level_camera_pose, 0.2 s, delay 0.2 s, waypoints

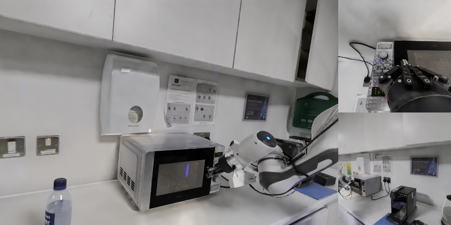R 217 342 852, -38 68 62, -85 0 -52, 0. Camera 469, 1 9 100, 100 -10 0
R554586463462568562415500448000

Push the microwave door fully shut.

R551583467460567563415500447000
